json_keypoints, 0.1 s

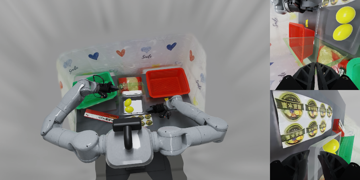R 288 -140 47, 0 84 -55, 0 55 84, 22. L 426 81 195, 18 -79 -58, -14 56 -81, 0. Camera -109 -36 1195, 46 -1 -89, -7 -100 -2
{"right": {"points": [288.2, -240.8, 112.5, 288.5, -151.8, 29.4, 288.4, -128.7, 64.9]}, "left": {"points": [404.6, 176.2, 264.8, 424.9, 86.6, 186.8, 427.7, 75.3, 203.1]}}

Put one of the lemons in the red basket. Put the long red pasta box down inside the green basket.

{"right": {"points": [287.4, -249.5, 119.4, 287.2, -161.5, 34.9, 287.4, -137.3, 71.5]}, "left": {"points": [384.1, 198.8, 277.5, 401.6, 124.3, 180.1, 412.8, 88.7, 228.6]}}
